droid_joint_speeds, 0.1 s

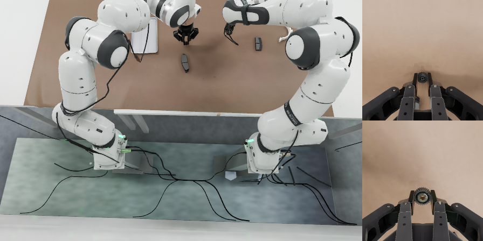R joints -9 22 27 -108 -16 128 -30, 598 -231 54, 2 -4 -100, 85 -52 3, 29. L joints -27 30 -14 -98 6 127 -49, 537 10 30, -3 -4 -100, 16 -99 3, 20. Camera -230 24 1069, 29 0 -96, 3 -100 1

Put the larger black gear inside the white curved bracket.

[-0.19, -0.03, -0.06, -0.03, 0.03, 0.01, -0.38, 1.00, 0.01, -0.01, 0.00, -0.02, -0.03, 0.01, -0.01, 1.00]
